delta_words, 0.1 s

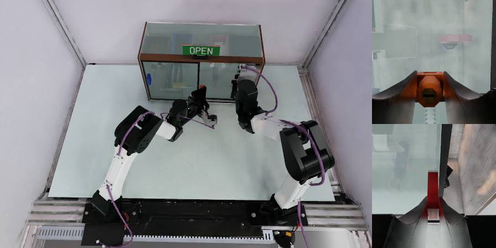R 201 779 654, 6 17 98, 100 0 -6, 12. L 64 851 666, 74 1 67, -1 100 -1, 32. Camera 955, -2 86 51, 100 2 0

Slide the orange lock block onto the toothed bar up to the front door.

R left 2 ccw 1 tipleft 1 close 12 L left 3 up 3 away 9 tipaway 0 close 32
